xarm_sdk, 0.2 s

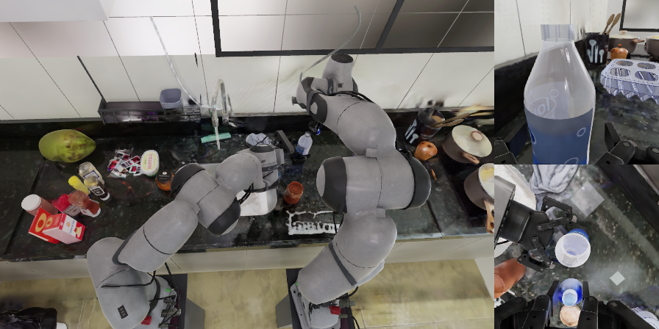R 573 -363 261, 0 0 -100, 71 -71 0, 29. L 589 -347 107, 33 -91 -26, -94 -35 1, 88. Camera -146 -29 1158, 53 -4 -85, -5 -100 1
right.set_servo_cartesian([573.0, -363.4, 261.2, -179.8, 0.0, 45.1])
right.set_gripper_position(283)
left.set_servo_cartesian([588.8, -346.9, 107.4, 178.3, -74.9, -68.0])
left.set_gripper_position(846)

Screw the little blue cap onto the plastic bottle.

right.set_servo_cartesian([572.8, -363.4, 261.5, -179.8, 0.0, 45.1])
right.set_gripper_position(0)
left.set_servo_cartesian([592.6, -348.0, 104.2, 178.7, -74.7, -68.4])
left.set_gripper_position(850)
